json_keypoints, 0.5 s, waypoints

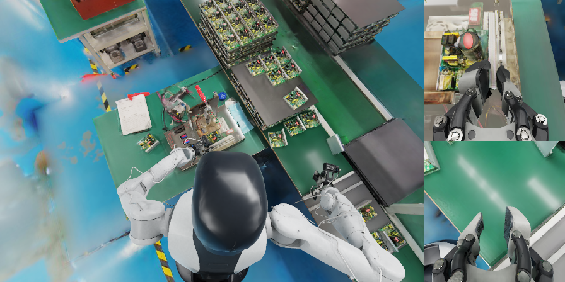R 250 -603 213, 71 -18 -68, -24 -97 0, 31. L 420 31 115, 44 -77 -46, -87 -49 -1, 8. Camera 77 23 1299, 31 0 -95, 3 -100 1
{"right": {"points": [164.4, -581.7, 294.9, 255.8, -578.1, 213.0, 243.5, -627.7, 213.1]}, "left": {"points": [366.9, 122.9, 170.5, 407.5, 23.7, 114.9, 431.7, 37.4, 115.1]}}

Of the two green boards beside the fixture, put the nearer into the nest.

{"right": {"points": [164.6, -581.5, 294.8, 256.0, -577.4, 213.0, 243.5, -628.2, 213.1]}, "left": {"points": [400.7, 142.3, 173.1, 445.7, 45.9, 116.7, 463.0, 55.9, 117.0]}}
